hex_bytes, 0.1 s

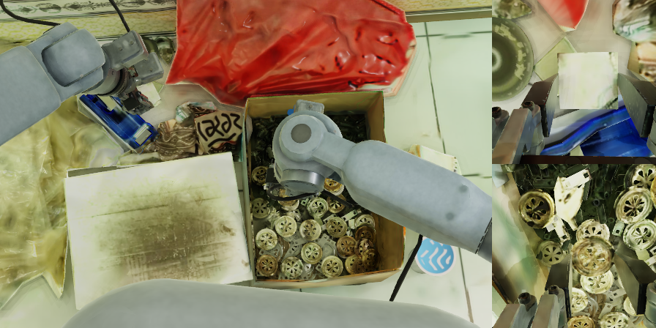R 76 1101 223, -2 100 -3, 98 2 -18, 37. L -191 1120 419, 21 96 17, 44 7 -90, 48. Camera 1178, 0 97 25, 100 0 0

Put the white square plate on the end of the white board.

800800800800800800B1D8008008008008008009EF
